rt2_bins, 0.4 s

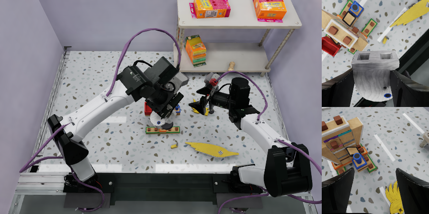R 319 -132 178, 48 84 -26, 87 -49 0, 70. L 215 1 254, 23 -42 -88, -75 -65 11, 56. Camera -170 15 961, 49 0 -87, 0 -100 1

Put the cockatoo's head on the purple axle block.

0 128 128 128 128 128 128 47 140 126 147 101 139 177 211
